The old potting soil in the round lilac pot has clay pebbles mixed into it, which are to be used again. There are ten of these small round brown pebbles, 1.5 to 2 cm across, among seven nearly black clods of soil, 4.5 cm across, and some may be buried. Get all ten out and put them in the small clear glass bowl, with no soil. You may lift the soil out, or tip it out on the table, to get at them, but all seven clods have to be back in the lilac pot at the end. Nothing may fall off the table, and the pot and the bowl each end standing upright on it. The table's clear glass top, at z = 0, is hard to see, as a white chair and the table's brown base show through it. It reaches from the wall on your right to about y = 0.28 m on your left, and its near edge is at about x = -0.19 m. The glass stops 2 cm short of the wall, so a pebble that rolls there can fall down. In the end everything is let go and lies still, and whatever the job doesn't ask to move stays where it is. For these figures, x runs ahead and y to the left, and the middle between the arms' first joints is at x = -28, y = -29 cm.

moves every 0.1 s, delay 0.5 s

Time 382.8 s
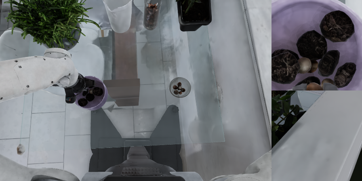C577 R630609353460556573587499549080e616603246 L444678296499600499400499501013e415554253

L529502500500500499490
L535504499500501498490
L534505499500501498490
L534505499499501498490
L534504500499501498490
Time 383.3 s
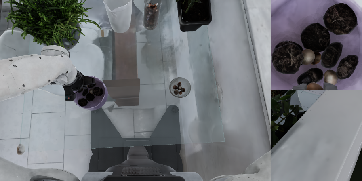C577 R630609353460556573587499549080e616603246 L446677297500600500400500501013e414554253

L534504502500500498490
L534504501500500498490e512508514
L534504500500500498490e512509514
L535504500500500497490
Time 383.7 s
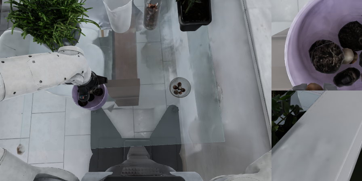C577 R630609353460556573587499549080e616603246 L461678297503600500400503501013e421555259

L534504501
L534505501500500498490
L534504501
L534504500500500498490
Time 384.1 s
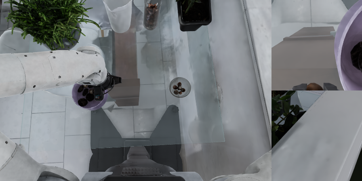C577 R630609353460556573587499549080e616603246 L475680298506600501400506501013e428557264

L534504501500500497490
L534505501
L534504501500500498490
L535504501500501498490e517512510
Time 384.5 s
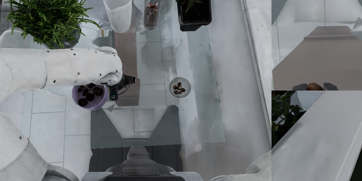C577 R630609353460556573587499549080e616603246 L487681298509600501400509501013e434559269

L534504501500500498490
L535504500499500497490
L535504500499500497490
L535504501
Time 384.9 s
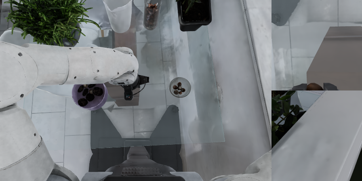C577 R630609353460556573587499549080e616603246 L501682298512599501401512501013e442562273

L534504501500500498490
L534504501
L534504501500500498490
L535504501500500497490
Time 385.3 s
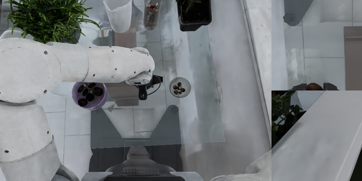C577 R630609353460556573587499549080e616603246 L515684299515599501401515502013e450567276

L534505501
L534506500500499498490
L534508500500499497490
L533511500
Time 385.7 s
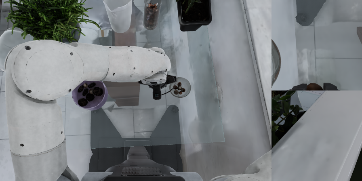C577 R630609353460556573587499549080e616603246 L529685299518598501402518502013e459571278

L519508500
L515510499500500498490
L516514501
L515515499
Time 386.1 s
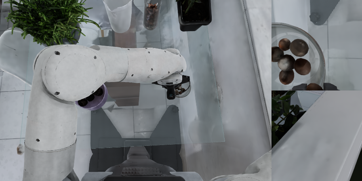C577 R630609353460556573587499549080e616603246 L543687300521598501402521502013e468577279

L508509500
L504509500
L504511500
L504511499
